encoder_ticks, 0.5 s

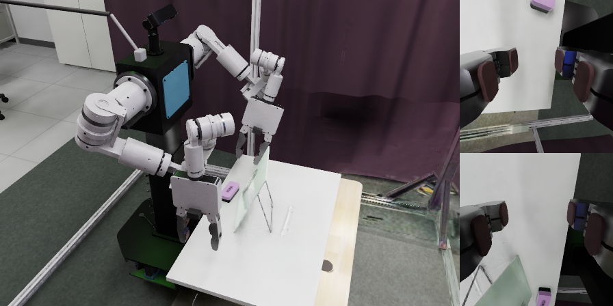R joints 152 -108 -63 -99 122 -141 -142, 361 -437 105, 1 0 -100, -100 -1 -1, 101. L joints -140 -90 143 -105 -67 118 -3, 357 107 96, -22 -21 -95, -97 -6 23, 71. Camera 787 -1302 1131, -28 78 -56, 94 34 0
3781,814,1334,922,3431,447,435,101,459,1021,3675,853,1283,3386,2015,71

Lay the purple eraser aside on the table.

3781,814,1334,922,3431,447,435,101,466,997,3698,854,1300,3368,2036,71
